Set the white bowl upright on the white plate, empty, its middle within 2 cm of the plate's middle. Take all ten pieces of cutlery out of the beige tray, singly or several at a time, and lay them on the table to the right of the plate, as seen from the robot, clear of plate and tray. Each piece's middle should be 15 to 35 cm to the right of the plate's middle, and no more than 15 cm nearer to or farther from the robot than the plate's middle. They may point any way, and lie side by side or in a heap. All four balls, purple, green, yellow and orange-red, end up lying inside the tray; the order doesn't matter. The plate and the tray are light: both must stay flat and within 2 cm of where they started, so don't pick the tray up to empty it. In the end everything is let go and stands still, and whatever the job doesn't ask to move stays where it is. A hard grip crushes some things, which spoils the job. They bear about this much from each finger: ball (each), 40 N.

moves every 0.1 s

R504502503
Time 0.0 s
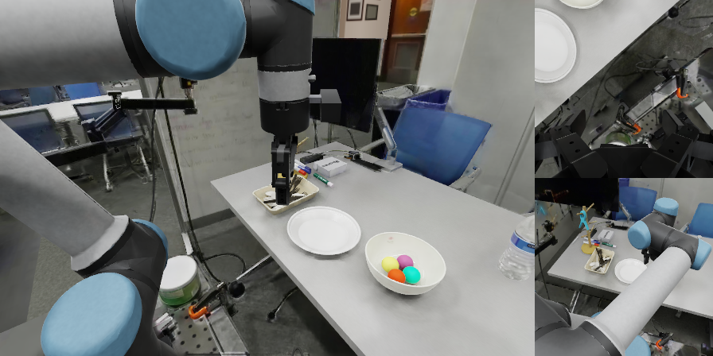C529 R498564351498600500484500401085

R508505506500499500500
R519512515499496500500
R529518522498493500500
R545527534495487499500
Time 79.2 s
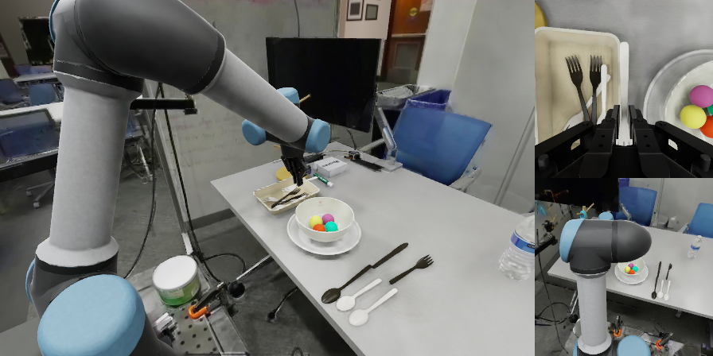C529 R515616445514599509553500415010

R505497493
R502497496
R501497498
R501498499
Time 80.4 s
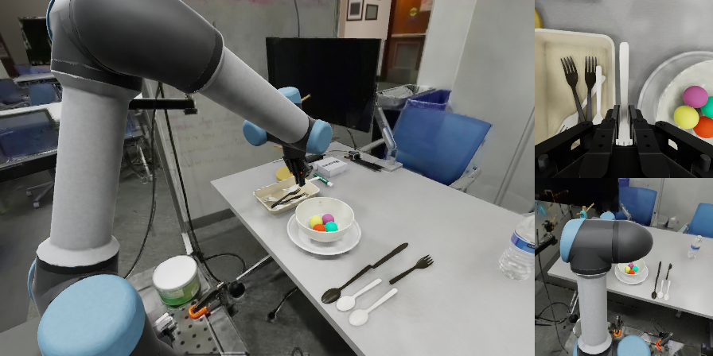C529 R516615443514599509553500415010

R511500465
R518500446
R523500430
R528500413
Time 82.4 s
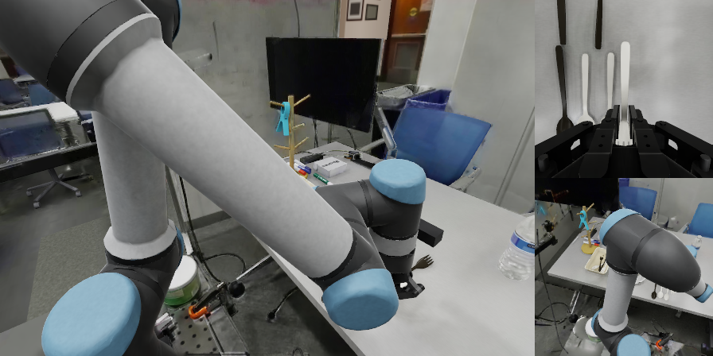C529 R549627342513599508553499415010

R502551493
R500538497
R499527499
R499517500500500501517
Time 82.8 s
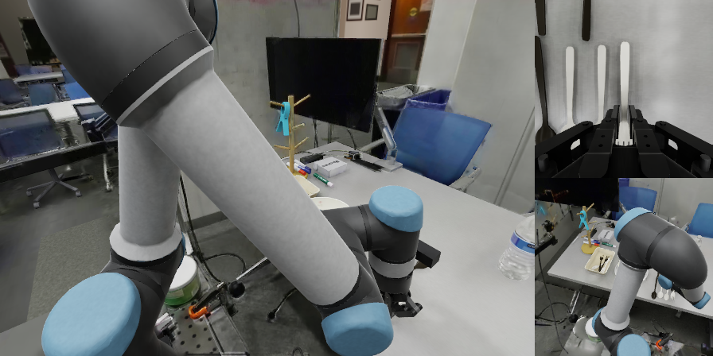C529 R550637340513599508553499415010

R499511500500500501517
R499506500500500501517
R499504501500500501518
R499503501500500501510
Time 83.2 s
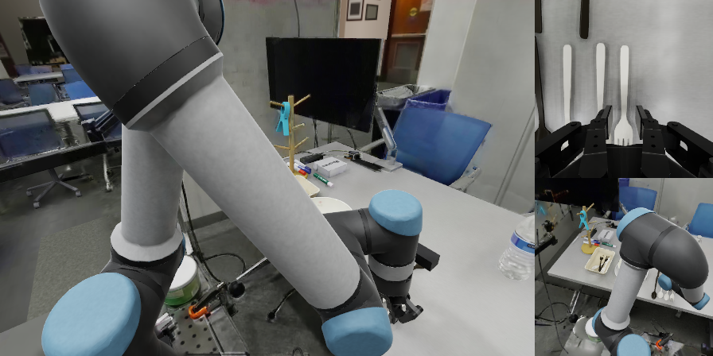C529 R550638340513599508553499415027

R499503501
R499502501
hold
hold
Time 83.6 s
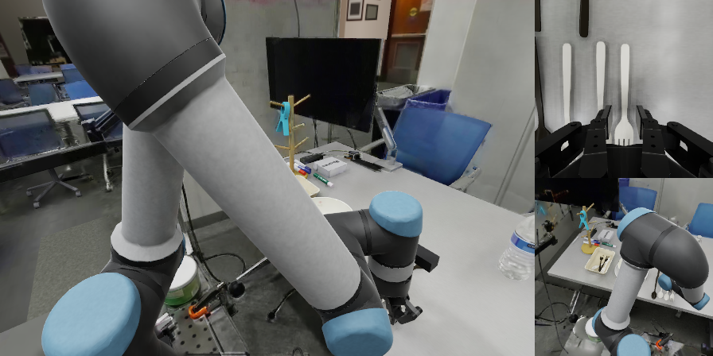C529 R549639340512599508553500415028

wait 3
R500495500
R500490500
R499474502
R499460503
R495446513
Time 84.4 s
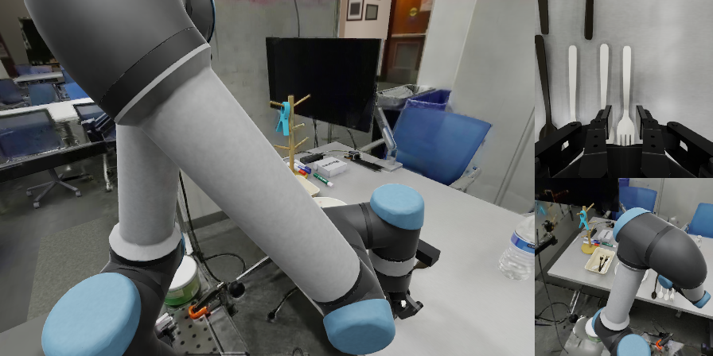C529 R549634341512599508553500415028

R491436522
R483442542500500499492
R476450558500499500492
R467466579499497500492
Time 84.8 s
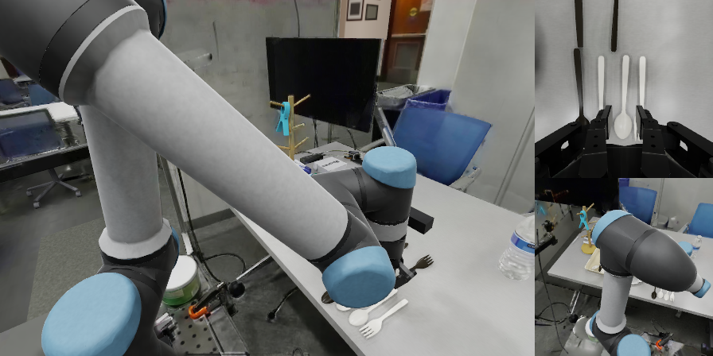C529 R546621350512599508553500415024

R461478595498496501490
R457488606497495501500
R454493613496494501500
R453496616495493501500
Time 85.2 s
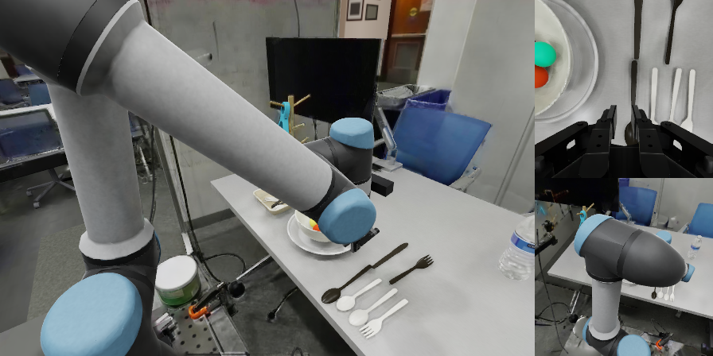C529 R536617374510599506557499418018

R452498618495492502500
R451499618495492502500
R451500618495491502500
R450500619495491502500
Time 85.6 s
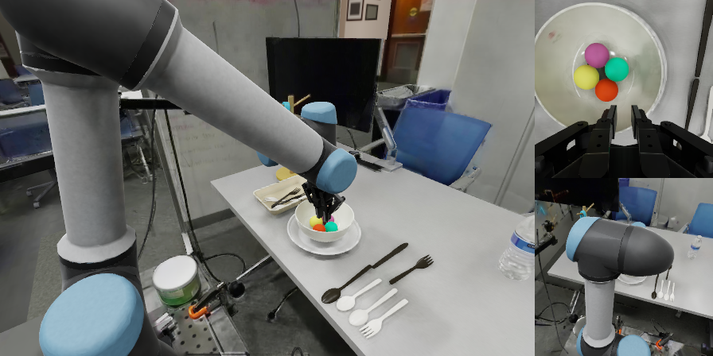C529 R525617403508600502562497422018

R450500619495491502500
R450500619495492502500
R451500619495492502500
R453502613495493502500
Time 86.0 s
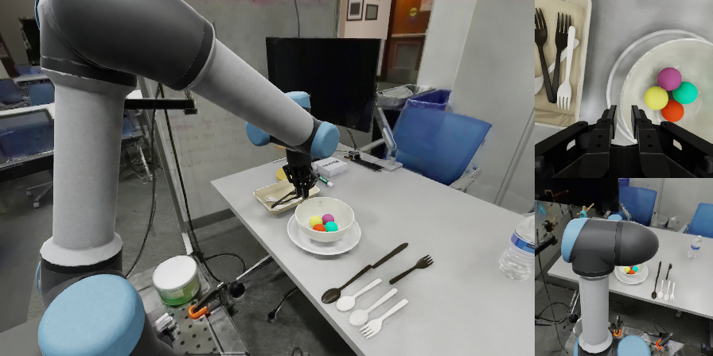C529 R514617432507600499568495427018

R455503607496494502500
R461513590497495501500
R467523575498496501500
R475528553498497501500
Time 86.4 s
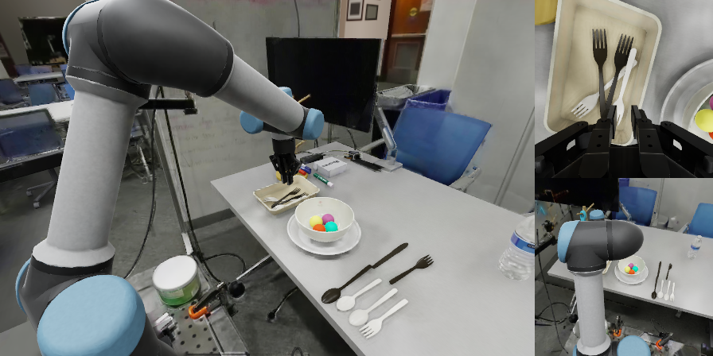C529 R505619455505600496571493430018

R483530537
R489525522
R493519513
R497512507
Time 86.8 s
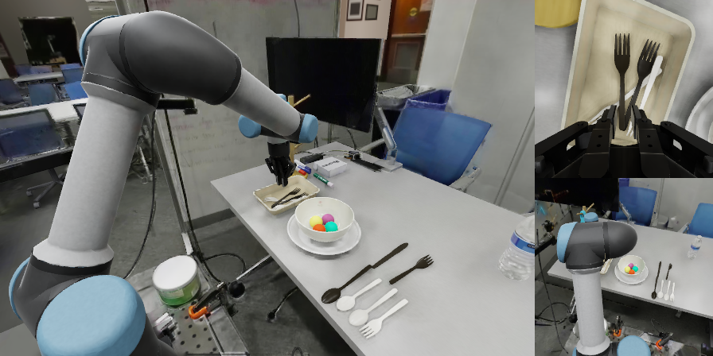C529 R501625461505600495572493431018

R499507504
R500504502
R500502501
hold
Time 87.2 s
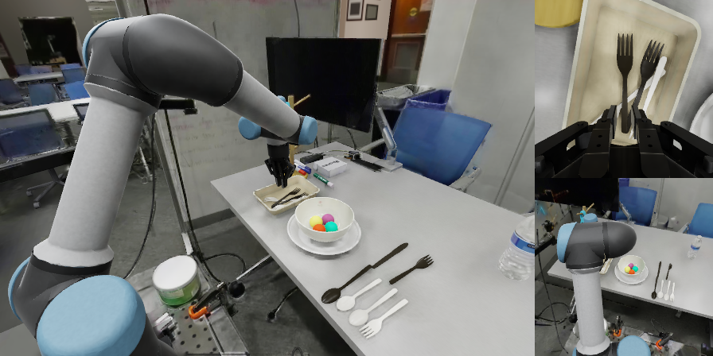C529 R501627462505600495572493431018

hold
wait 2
R503503501
R506506503
R512513507
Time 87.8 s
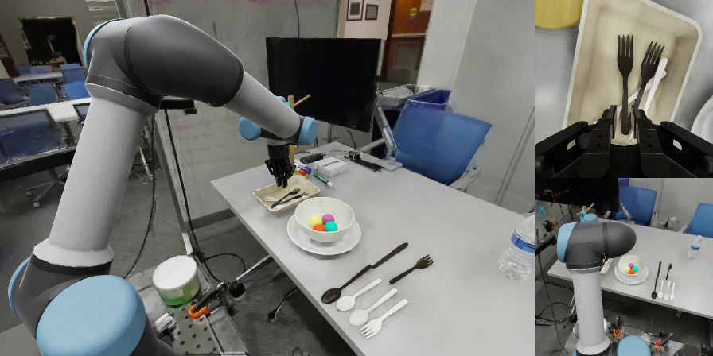C529 R501627463505600495572493431018

R517520510
R517526509
R515531506
R511531503
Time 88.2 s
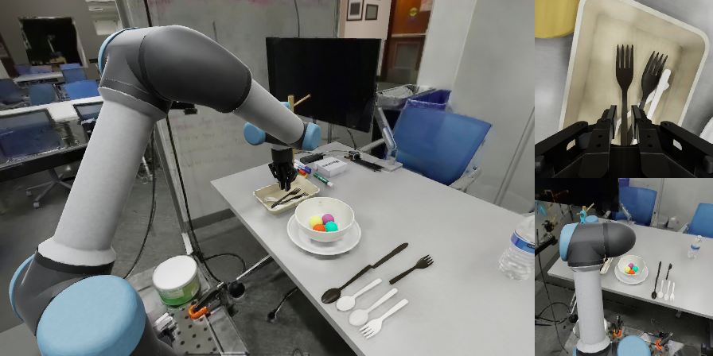C529 R504633465505600495572493431018

R508530501
R505523500
R502517500
R501511499
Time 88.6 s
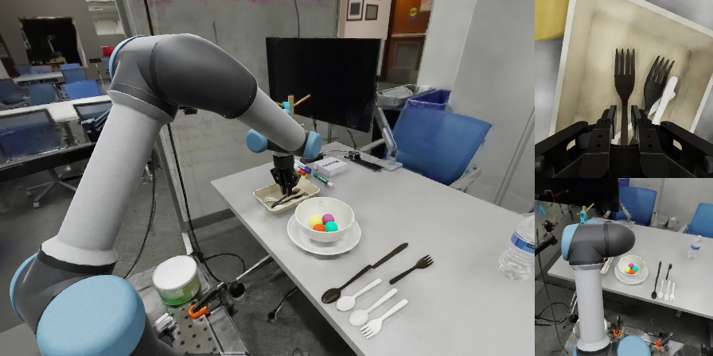C529 R506639465505600495572493431018

R501507499
R500504498
R500503498
R500502498
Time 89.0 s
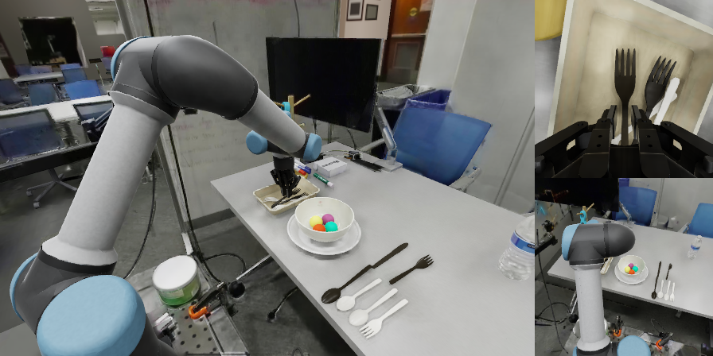C529 R506640465505600495572493431018

R500502498
R501501498
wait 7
R499500501500500500482
R499500501500500500482
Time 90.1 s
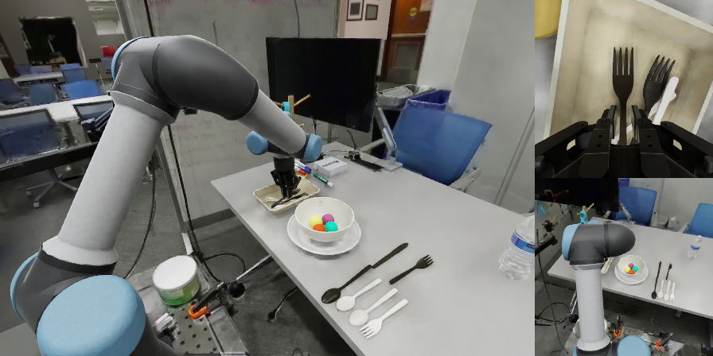C529 R506640465505600495572493431018

R499500501500500500482
hold
R500500501500500500493
R500500501500500500493
R499494501500500500493
R499489501
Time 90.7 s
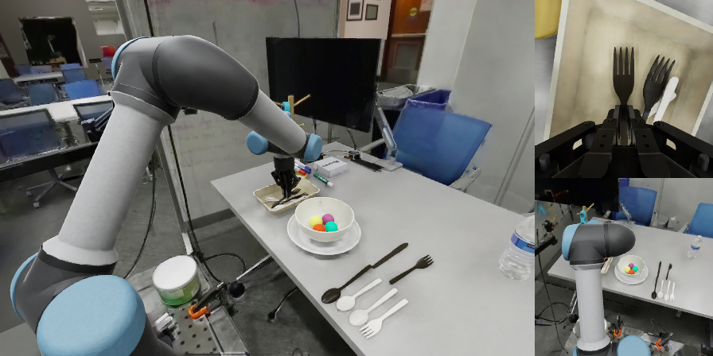C529 R506640465505600495572493431007

R499475500
R499461500501501500493
R501443496502505500493
R503430493503509501493
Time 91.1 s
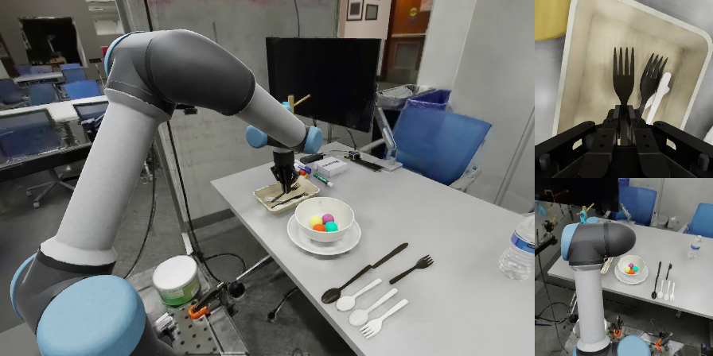C529 R505633464504600495571493430007

R509432480504513502493
R516437469504516503493
R523454455504517503493
R528469445504517503493
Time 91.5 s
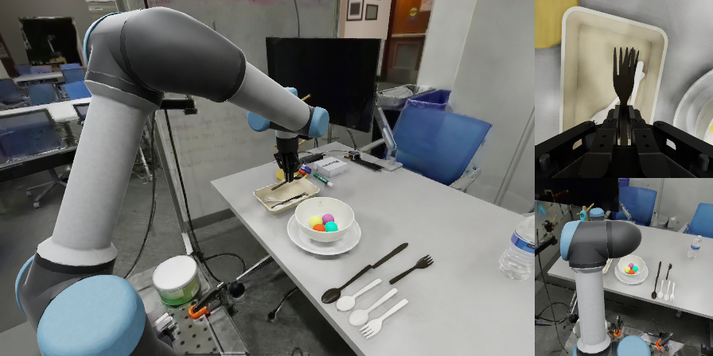C529 R509619458502600497562497422007

R526482448503514502493
R523490454503511502493
R517494466502507501493
R512495476502505501493
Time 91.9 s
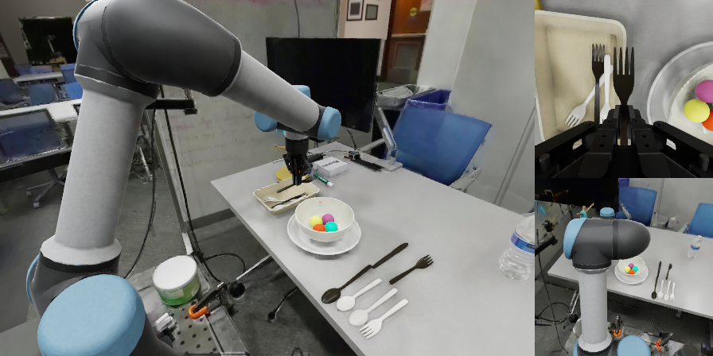C529 R514616447499600499555499416007

R507496486501503500493
R505496492
R503496496
R502496498
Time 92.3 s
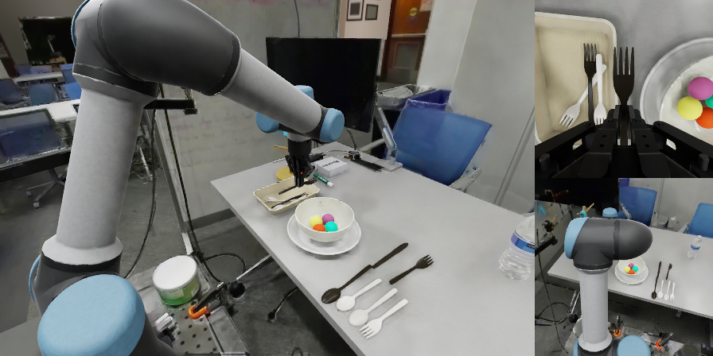C529 R515616444499600499553500415007

R502497498
R501497498
R501497499
R501498499
hold
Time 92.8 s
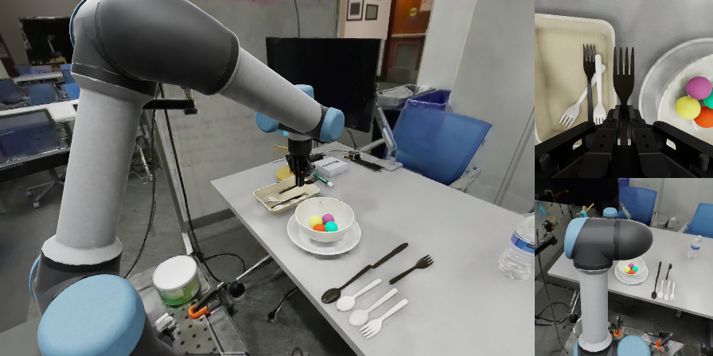C529 R515615444500600499553500415007

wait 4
R503500497
R507500493
R517500482
R526500472
